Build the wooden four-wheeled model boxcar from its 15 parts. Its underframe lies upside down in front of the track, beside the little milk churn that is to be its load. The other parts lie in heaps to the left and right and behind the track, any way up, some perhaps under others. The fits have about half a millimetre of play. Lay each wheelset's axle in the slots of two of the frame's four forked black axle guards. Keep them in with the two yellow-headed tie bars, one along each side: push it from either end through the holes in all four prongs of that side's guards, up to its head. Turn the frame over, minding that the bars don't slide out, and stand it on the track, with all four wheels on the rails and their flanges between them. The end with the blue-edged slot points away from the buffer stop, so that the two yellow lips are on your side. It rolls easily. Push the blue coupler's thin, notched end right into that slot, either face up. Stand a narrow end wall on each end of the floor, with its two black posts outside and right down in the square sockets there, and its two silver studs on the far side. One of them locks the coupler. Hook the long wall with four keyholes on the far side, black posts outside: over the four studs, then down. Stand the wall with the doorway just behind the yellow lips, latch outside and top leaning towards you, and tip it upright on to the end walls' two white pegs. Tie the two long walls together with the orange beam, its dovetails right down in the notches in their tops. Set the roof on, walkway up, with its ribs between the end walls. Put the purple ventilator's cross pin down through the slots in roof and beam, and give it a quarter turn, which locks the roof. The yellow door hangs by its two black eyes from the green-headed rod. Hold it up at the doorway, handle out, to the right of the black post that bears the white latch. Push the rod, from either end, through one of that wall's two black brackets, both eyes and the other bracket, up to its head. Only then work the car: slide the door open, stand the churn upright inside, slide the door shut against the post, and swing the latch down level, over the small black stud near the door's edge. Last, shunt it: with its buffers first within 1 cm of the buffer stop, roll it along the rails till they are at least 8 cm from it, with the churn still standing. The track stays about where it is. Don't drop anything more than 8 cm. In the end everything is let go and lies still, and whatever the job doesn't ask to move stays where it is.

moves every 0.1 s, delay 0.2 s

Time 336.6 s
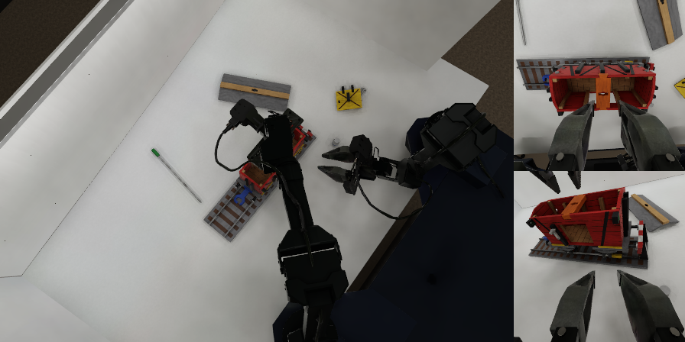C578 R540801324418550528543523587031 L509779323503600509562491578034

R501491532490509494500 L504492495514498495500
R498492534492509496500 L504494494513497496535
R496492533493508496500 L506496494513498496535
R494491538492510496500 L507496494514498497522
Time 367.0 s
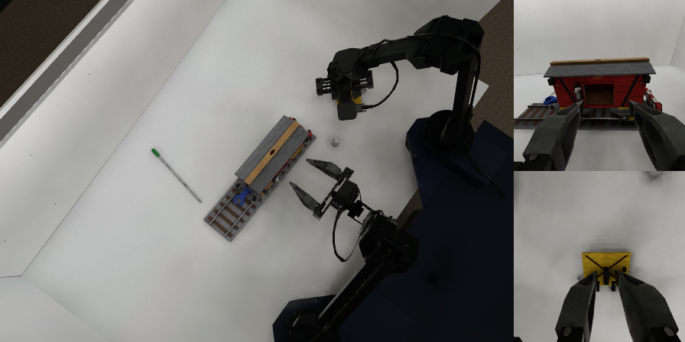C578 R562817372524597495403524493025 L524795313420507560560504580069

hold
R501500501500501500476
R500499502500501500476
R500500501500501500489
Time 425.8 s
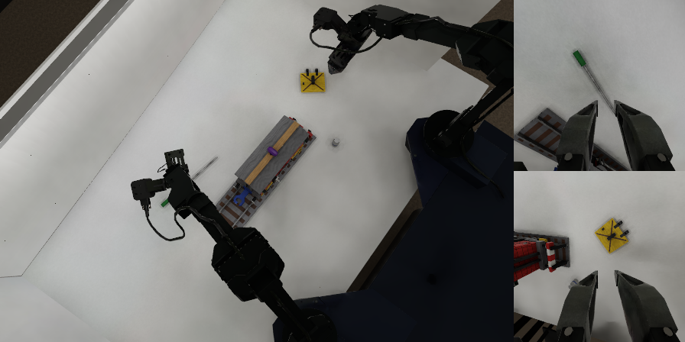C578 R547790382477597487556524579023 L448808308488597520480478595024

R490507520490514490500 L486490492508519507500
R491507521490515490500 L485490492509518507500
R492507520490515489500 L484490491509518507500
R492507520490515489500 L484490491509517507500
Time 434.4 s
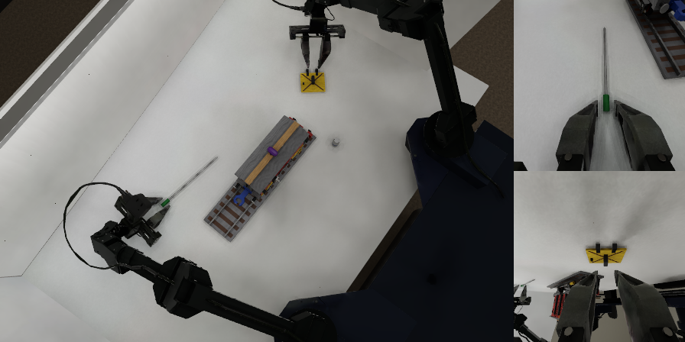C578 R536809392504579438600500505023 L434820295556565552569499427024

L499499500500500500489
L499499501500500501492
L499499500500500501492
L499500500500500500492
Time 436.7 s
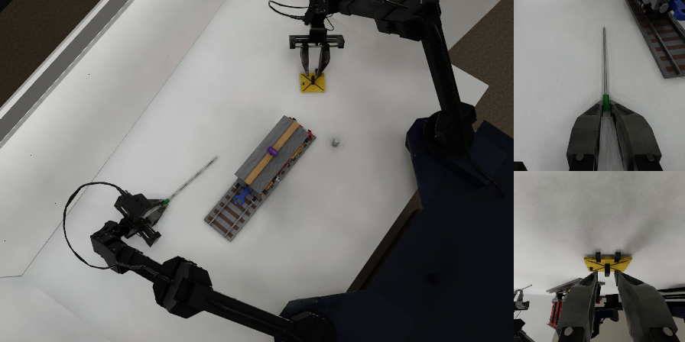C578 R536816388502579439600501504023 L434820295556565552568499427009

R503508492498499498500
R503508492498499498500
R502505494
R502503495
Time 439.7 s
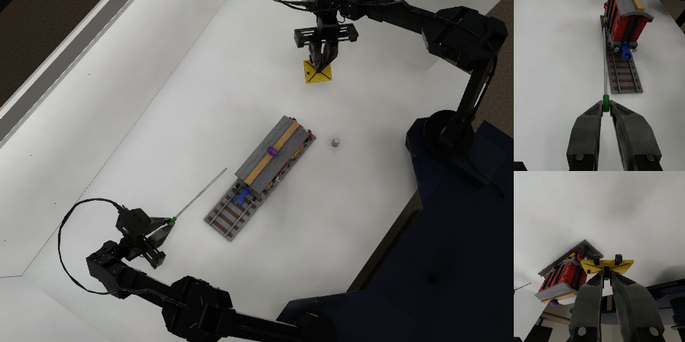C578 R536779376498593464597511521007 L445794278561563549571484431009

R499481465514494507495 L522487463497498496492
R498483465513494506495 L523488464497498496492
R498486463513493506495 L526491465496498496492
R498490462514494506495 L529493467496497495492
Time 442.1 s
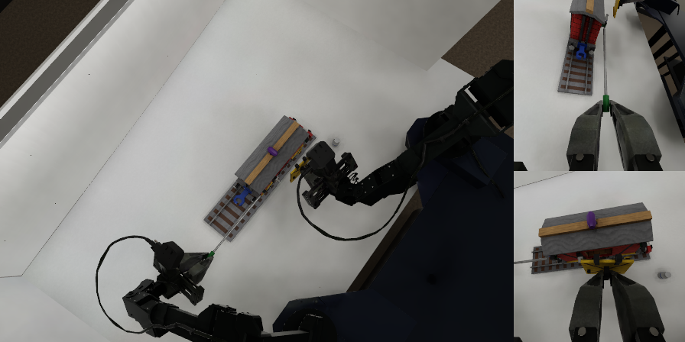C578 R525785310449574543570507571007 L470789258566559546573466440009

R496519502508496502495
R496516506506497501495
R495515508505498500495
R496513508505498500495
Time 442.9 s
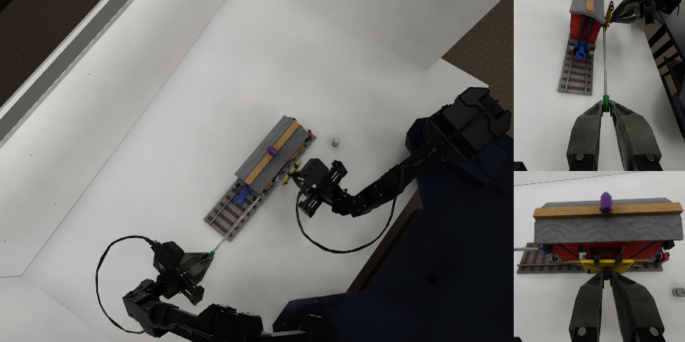C578 R521796310441565548563501578007 L470789258566559546573466440009

R498509508
R500506506
R500503505
R501502505
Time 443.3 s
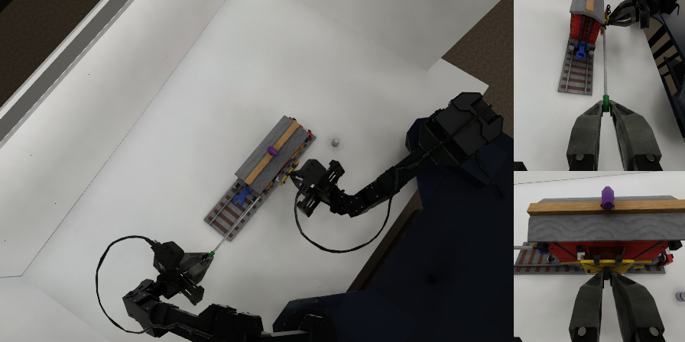C578 R520799311440563549563499578007 L470789258566559546573466440009

R500502505
R501502505
R501502504
R501502504
R502502503
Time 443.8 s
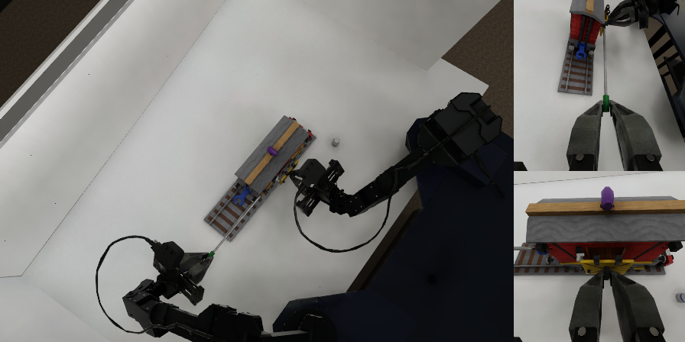C578 R520799311440563549563499578007 L470789258566559546573466440009

R501501502
hold
hold
hold
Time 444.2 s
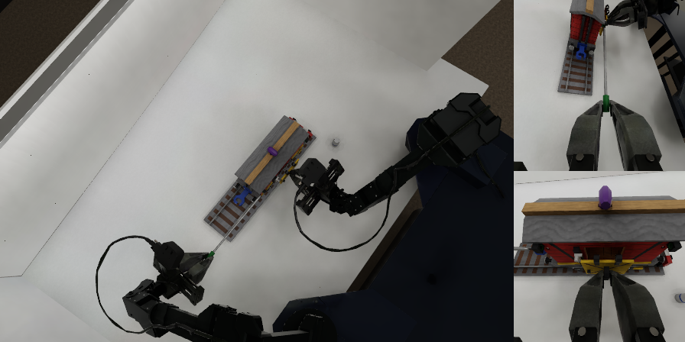C578 R520799312440563550563499578007 L470789258566559546573466440009

R500499503 L501500502499500499492
R499498505499499498495 L502501503
R498498505 L503501503499500498492
R497496506498500498495 L503501503
R496494505498500499495 L502501502
R497495504 L502501502
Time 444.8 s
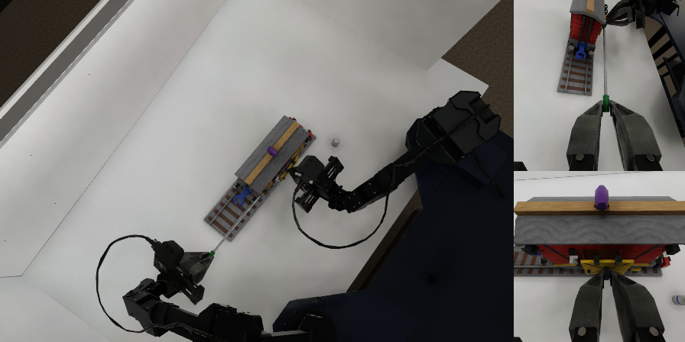C578 R520800314441564549563497578007 L470789258566559546573465441009

R498495501 L502501502
R499496499 L501501501
R499496498
R499496498
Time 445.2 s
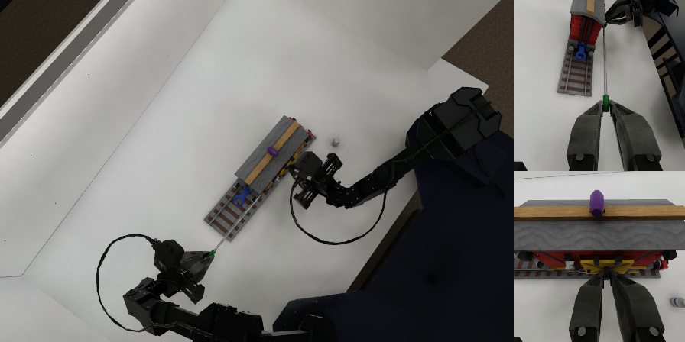C578 R519799315443565549563497578007 L470789259566559546572465441009

R499496498
R499497498
hold
hold
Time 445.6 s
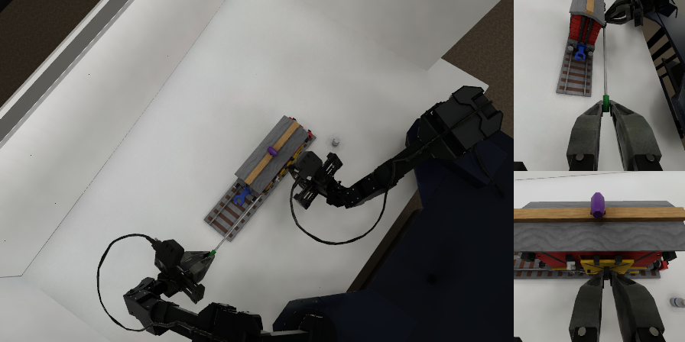C578 R519799315442565549563498578007 L470789259567559546572464441009

hold
hold
L500499501501500501492
hold
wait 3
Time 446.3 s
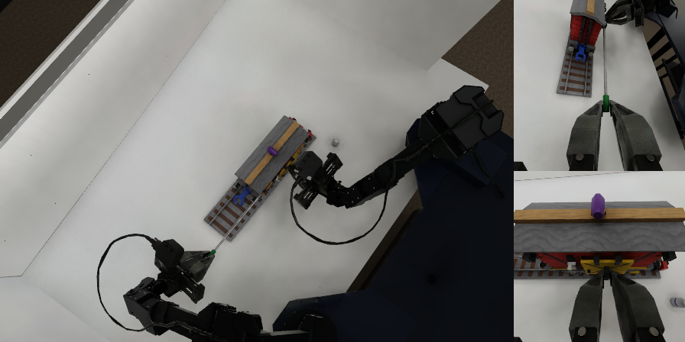C578 R519798315442566548563498578007 L470789259567558546572464441009

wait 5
L499499500500500502492
L499500499498501502492
hold
hold
hold
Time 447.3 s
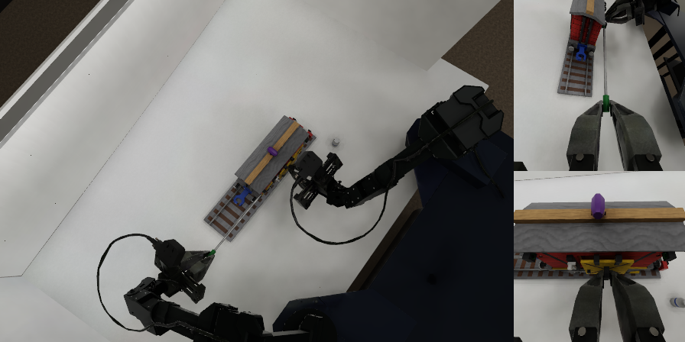C578 R519798315442566548563498578007 L470789259566560546572466440009

hold
hold
hold
hold
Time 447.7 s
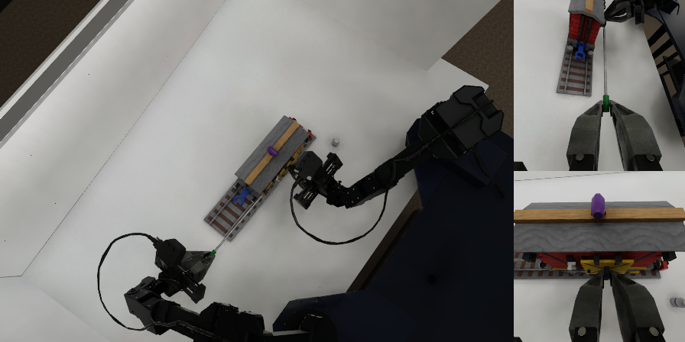C578 R519798315442566548563498578007 L470789259566560545572465441009

L499499501502499500492
L499499500503498499492
L499499500502498499492
hold
hold
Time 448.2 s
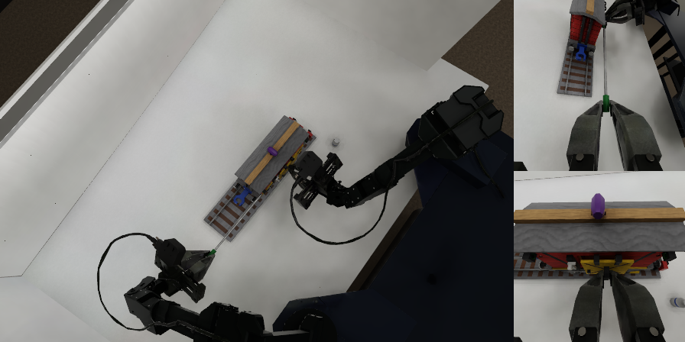C578 R519798315442566548563498578007 L470789259566560546573465441009

hold
hold
hold
hold
hold
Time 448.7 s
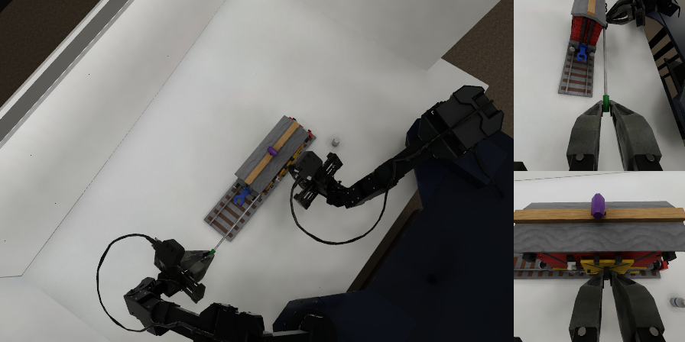C578 R519798315442566548563498578007 L470789259565559547573466441009

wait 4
L501501501
hold
L502500501
L502500501
L502500502
L502500503
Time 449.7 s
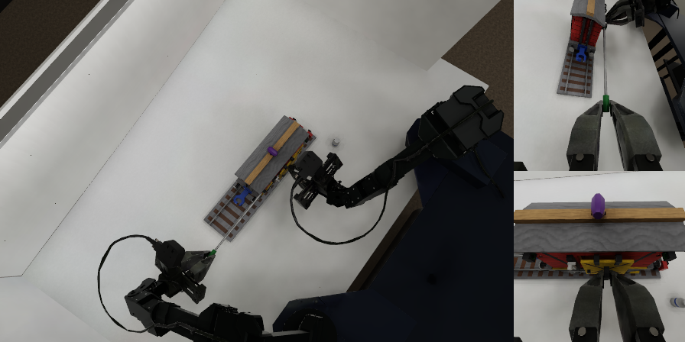C578 R519798315442566548563498578007 L471789259566558547573465441009

L502499503
L502499503
L502499504
L502499505
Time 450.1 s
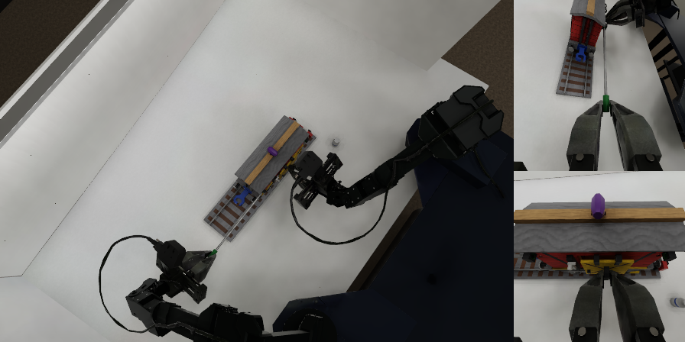C578 R519798315442566548563498578007 L471789259566558548573465442009

L503498505
L503498505
L504498506
L503498507
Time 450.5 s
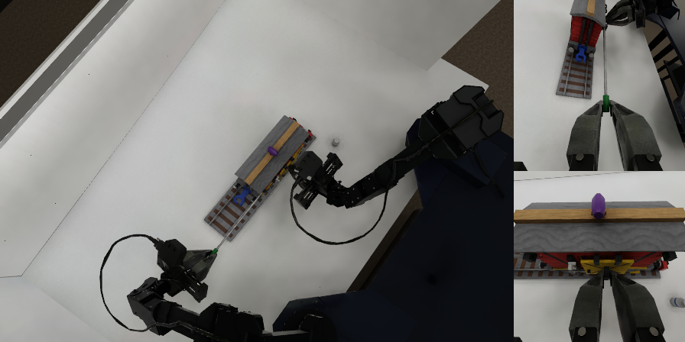C578 R519798315442566548563498578007 L472789260566558548573465442009

L502497506
L502497504
L501498503
L501498502
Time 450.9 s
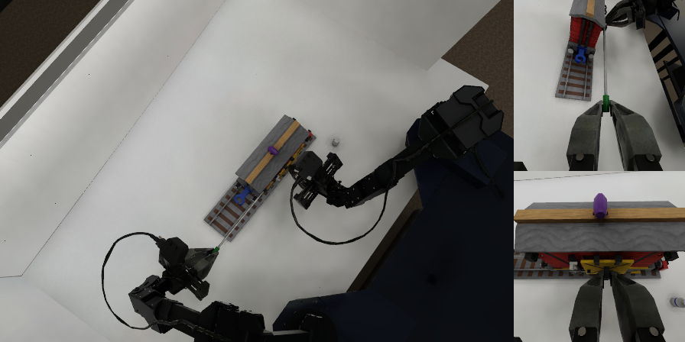C578 R519798315442566548563498578007 L472789261566558548573465442009

L501498503
L500498502
hold
hold
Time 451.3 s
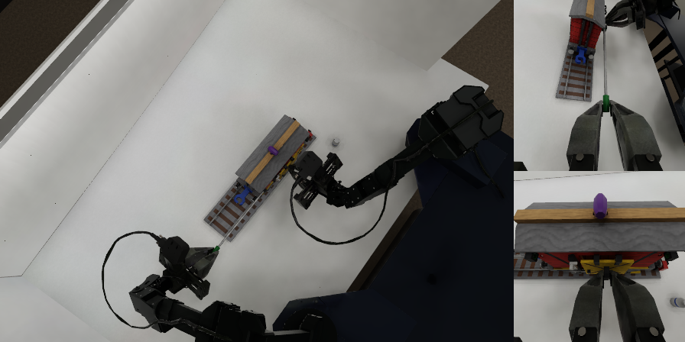C578 R519798315442566548563498578007 L473789262566559547573466441009

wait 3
R498499501499500499495 L501500502
R497498502 L502500504
R497498501 L504500506499501499492
R497498500 L505501507
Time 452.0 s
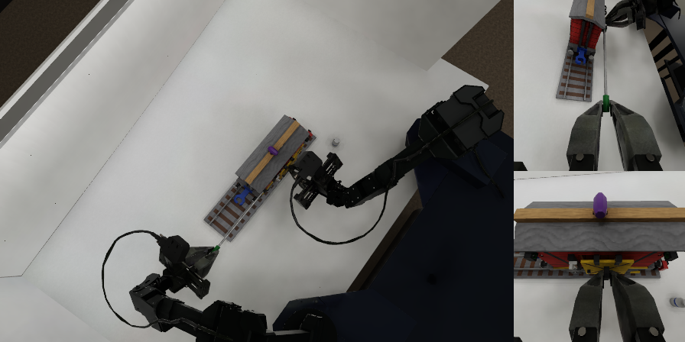C578 R519798315443566548562497578007 L473789262566559547573466441009

R497499499 L505501507
R498499498 L505501507
R498499498 L505501505
R498498499 L506500505
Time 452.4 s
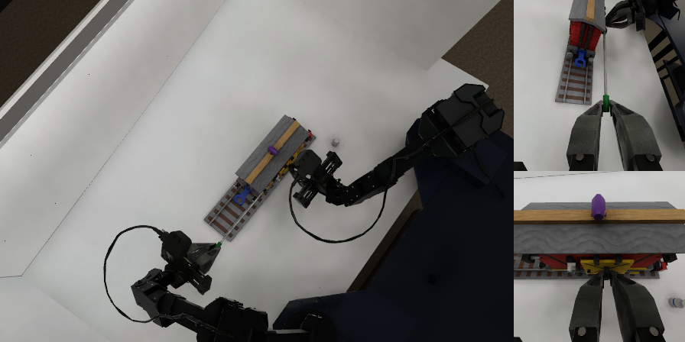C578 R519798316443567548563497578007 L474789264566559546573465441009

R498499499 L506500506
L505500505
L506501506
L506501506
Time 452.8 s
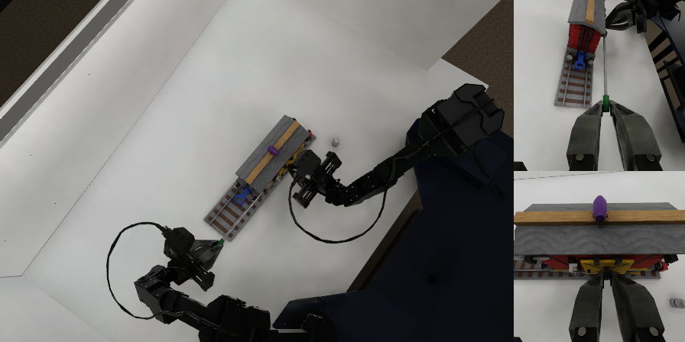C578 R519798315443567548563498578007 L476789266566559546572465441009

L505501506
L505501506
L506500506
L505500505
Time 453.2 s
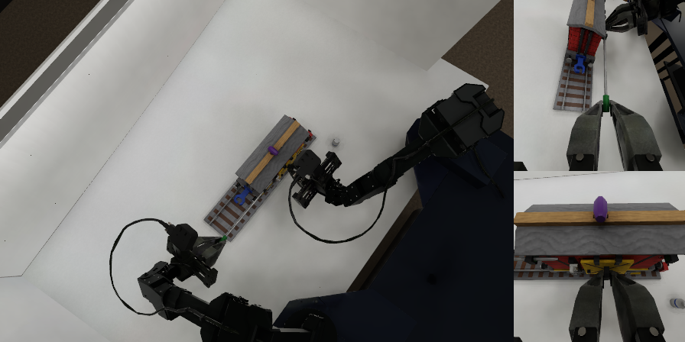C578 R519798315443567548563498578007 L477789268566559546573465441009

L505501505
L506501506
L505501506
L505500506
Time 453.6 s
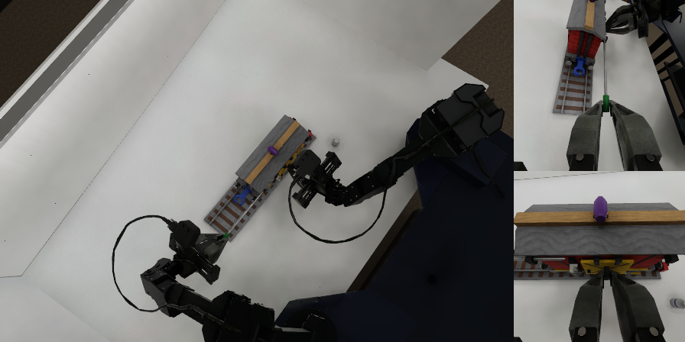C578 R519798315443567548563498578007 L478789270566559546573465441009

L505501506
L505500505
L506501505
L506501506
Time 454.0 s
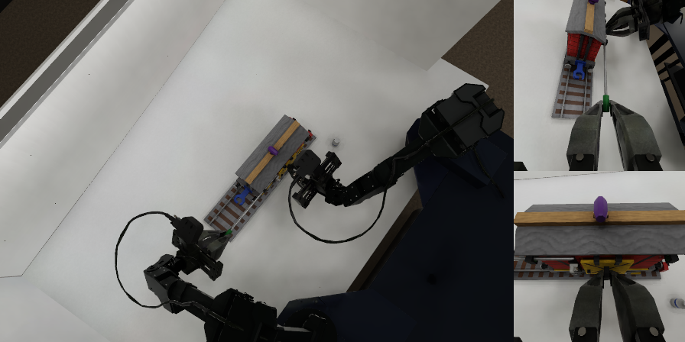C578 R519798315443567548563498578007 L480789272566559546572465441009

L506501506
L506501506
L506500506
L505501505
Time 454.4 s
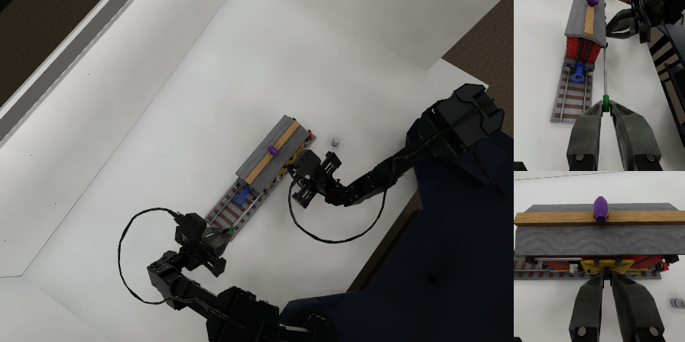C578 R518798315443567548563498578007 L482789274566559546573465441009

L503501503
L502501501
hold
hold
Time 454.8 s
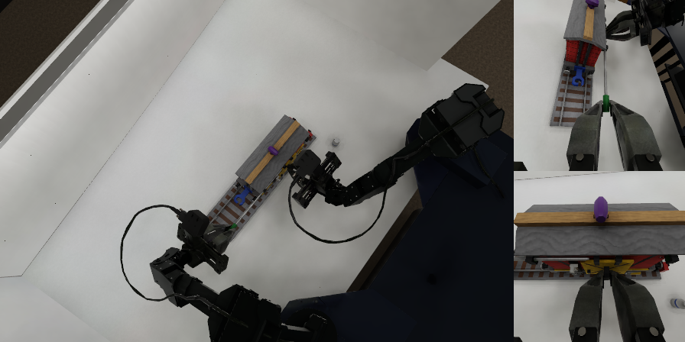C578 R518798315443567548563498578007 L483789275566559546573465441009

L502501501
L502501502
L503500503
L503500503
L503500503
L503500503
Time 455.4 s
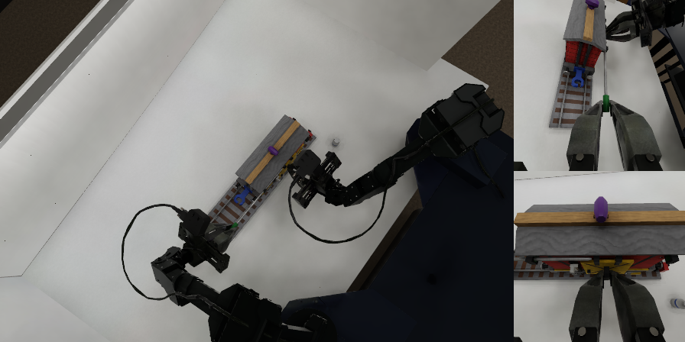C578 R518798315443567548563498578007 L484789276566559546573465441009

L503500503
L503500503
L504500504
L505500505
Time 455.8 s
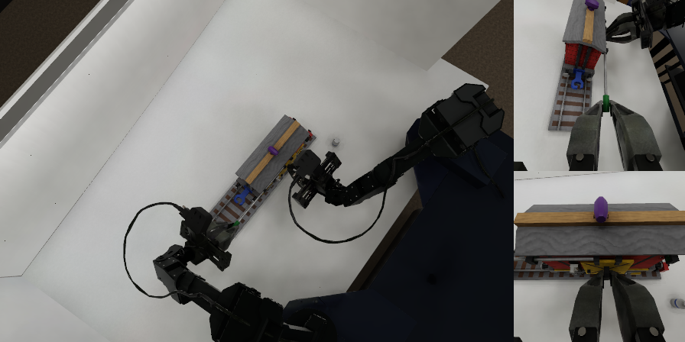C578 R518798315443567548563498578007 L485789277566559546573465441009

L505500506
L505499506
L505500506
L505500506
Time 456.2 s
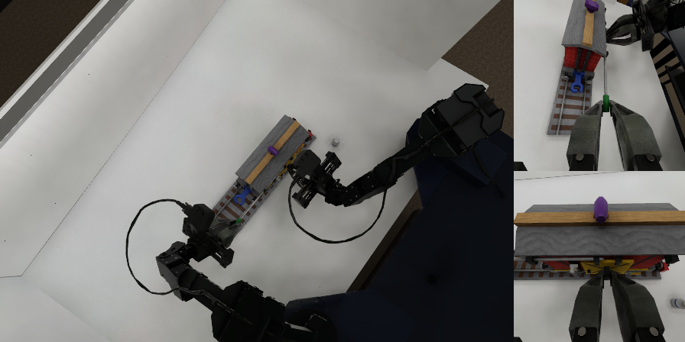C578 R518798315443567548563498578007 L486789279566559546573464441009

L506500506
L506500506
L505500506
L505500506
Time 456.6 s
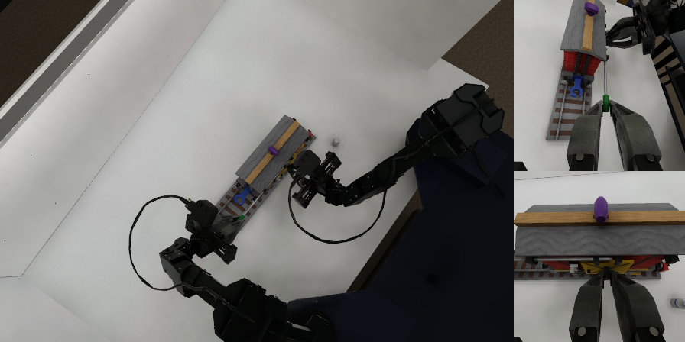C578 R518798315443567548563498578007 L488789281566559546573464441009

L505500505
L505500506
L505500506
L506500506
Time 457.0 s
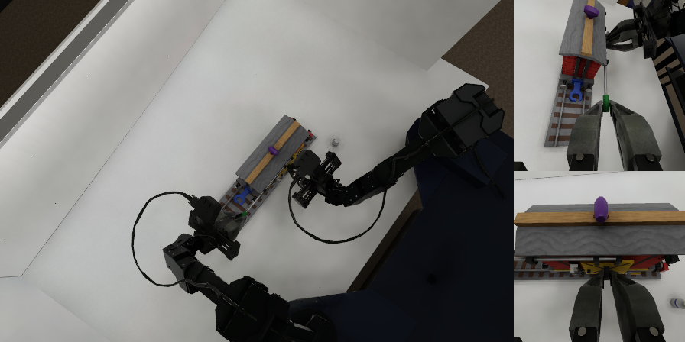C578 R518798315443567548563498578007 L490789283566559546573464441009

L505500505
L505500505
L505500506
L505500506
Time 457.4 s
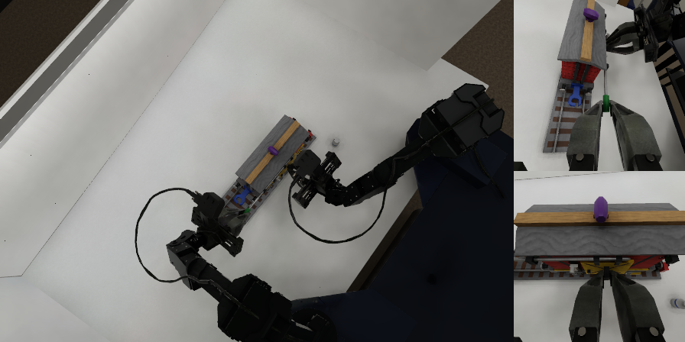C578 R518798315443567548563498578007 L491789285566559546573464441009

L505500506
L505500506
L505500505
L505500505
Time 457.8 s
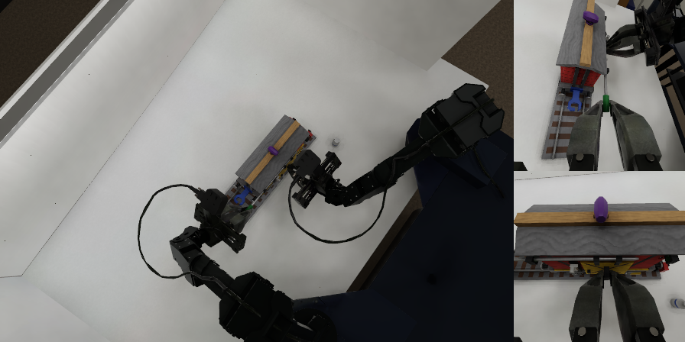C578 R518798315443567548563498578007 L493789287566559546573465441009

L505500506
L505500506
L506500506
L506500506
